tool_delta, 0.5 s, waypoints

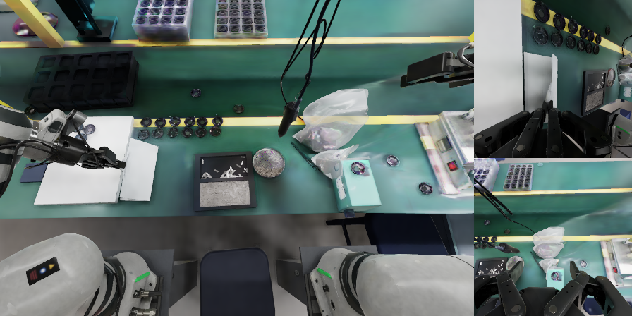R 354 301 290, -1 87 49, 100 1 0, 89. L -362 616 251, 57 82 3, 82 -57 5, 9. Camera 698, 1 91 41, 100 -1 0

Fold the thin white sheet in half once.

L501472507494500500491
